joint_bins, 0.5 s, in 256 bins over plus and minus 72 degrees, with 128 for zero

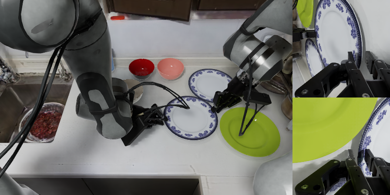R joints -2 20 -3 -139 43 139 -57, 426 -276 22, -13 45 -88, -22 85 47, 24. L joints -35 24 2 -145 -130 132 79, 367 -50 28, 21 -80 -57, -15 55 -82, 24. Camera -104 1 722, 65 2 -76, 1 -100 -2

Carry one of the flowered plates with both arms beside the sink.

129 128 129 127 130 130 128 1 127 130 127 131 127 129 128 0
